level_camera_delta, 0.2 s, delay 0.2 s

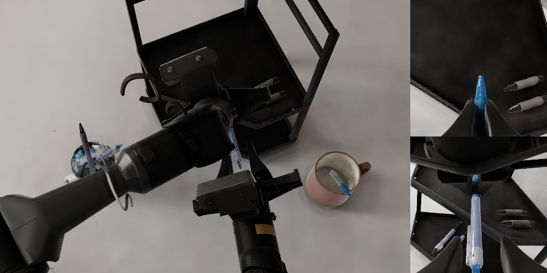R 53 770 286, -12 24 96, 93 -32 19, 35. L 25 755 371, 14 79 59, 93 -32 20, 11. Camera 980, 0 92 38, 100 0 0

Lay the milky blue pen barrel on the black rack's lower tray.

R497499500499499500501 L500500500500500500489
